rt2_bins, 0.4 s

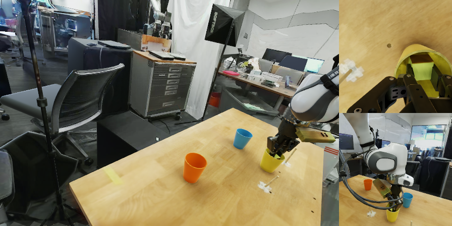R 523 -194 73, -1 -1 -100, 42 91 -2, 29. Camera 374 538 452, 69 -57 -44, -56 -81 19

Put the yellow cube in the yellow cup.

0 128 128 129 128 128 128 255
